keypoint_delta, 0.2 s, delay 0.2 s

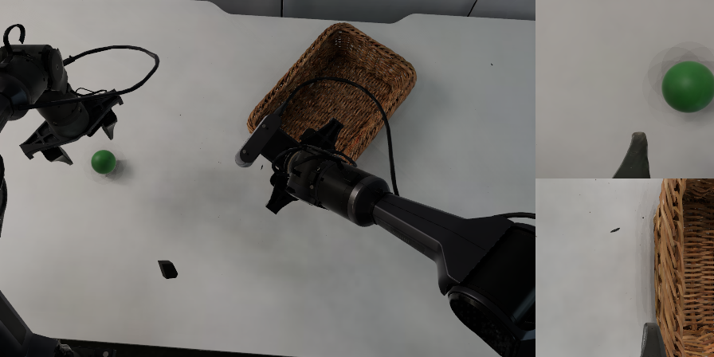R 51 808 336, -3 89 45, 61 -34 72, 51. L -301 819 373, -1 100 -4, 80 3 60, 70. Camera 930, 0 93 36, 100 0 0

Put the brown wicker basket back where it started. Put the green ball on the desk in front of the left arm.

R499497497494501495498499503 L501493501503500505496501500
